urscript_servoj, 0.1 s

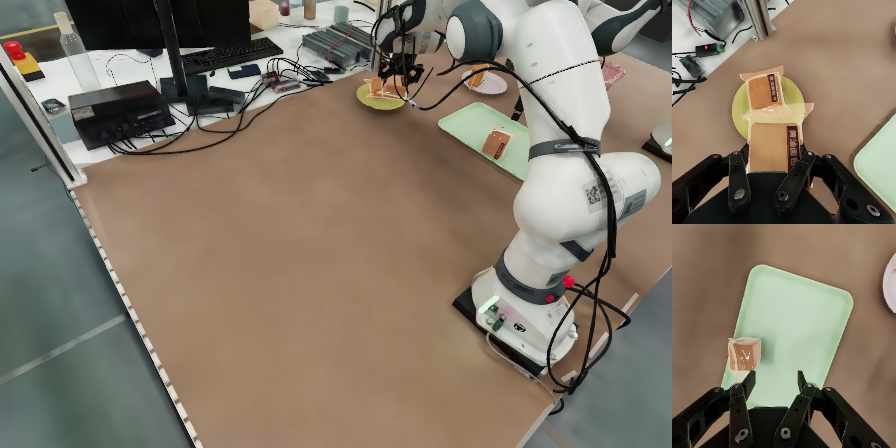R joints 25 27 30 -112 -18 135 46, 366 -30 119, -2 1 -100, 31 -95 -1, 70. L joints -13 48 -17 -81 16 143 10, 718 178 101, 22 -16 -96, -68 -73 -4, 71. Camera -61 1135 766, 47 -46 -76, -63 -77 8
servoj([0.4372, 0.4697, 0.5210, -1.9474, -0.3188, 2.3533, 0.8072]) # right
rq_move(53) # right
servoj([-0.2296, 0.8427, -0.2887, -1.4087, 0.2873, 2.4962, 0.1712]) # left
rq_move(48) # left

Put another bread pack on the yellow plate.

servoj([0.5032, 0.4773, 0.5128, -1.9282, -0.3371, 2.3433, 0.8923]) # right
servoj([-0.2188, 0.9666, -0.3104, -1.2216, 0.2548, 2.4217, 0.2044]) # left
rq_move(50) # left
